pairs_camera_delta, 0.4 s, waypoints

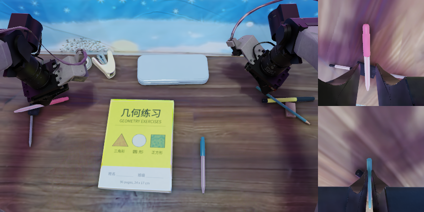R 296 -47 792, -13 32 94, 64 -69 33, 5. L -303 -21 759, 15 33 93, 34 86 -37, 24. Camera 725, 0 -42 -91

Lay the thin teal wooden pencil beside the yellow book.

R: position x=-4 y=-28 z=-47 rotation rx=+2.9 ry=-1.1 rz=-1.7 grip=-5 | L: position x=+0 y=+0 z=+0 rotation rx=+0.1 ry=+0.0 rz=+0.0 grip=+1
